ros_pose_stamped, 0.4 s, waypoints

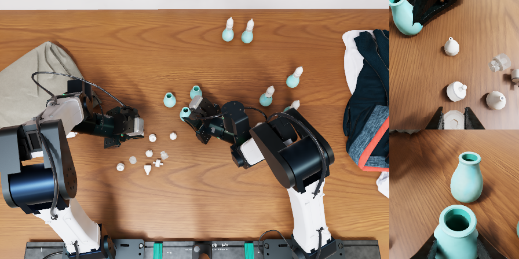R 379 44 20, 48 79 -38, 85 -53 -2, 27. L 312 175 52, 5 -74 -67, -100 -2 -6, 18. Camera 24 30 908, 33 -1 -94, 0 -100 1
right_pose: {position: {x: 0.3789, y: 0.0436, z: 0.0203}, orientation: {x: -0.729, y: -0.400, z: -0.482, w: 0.275}}
right_gripper: {position: 0.0265}
left_pose: {position: {x: 0.3122, y: 0.1748, z: 0.0524}, orientation: {x: 0.644, y: -0.650, z: 0.305, w: 0.264}}
left_gripper: {position: 0.0181}

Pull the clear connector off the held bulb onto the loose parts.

right_pose: {position: {x: 0.3800, y: 0.0535, z: 0.0194}, orientation: {x: -0.726, y: -0.404, z: -0.483, w: 0.279}}
right_gripper: {position: 0.0165}
left_pose: {position: {x: 0.2977, y: 0.1720, z: 0.0278}, orientation: {x: 0.652, y: -0.640, z: 0.288, w: 0.289}}
left_gripper: {position: 0.0042}
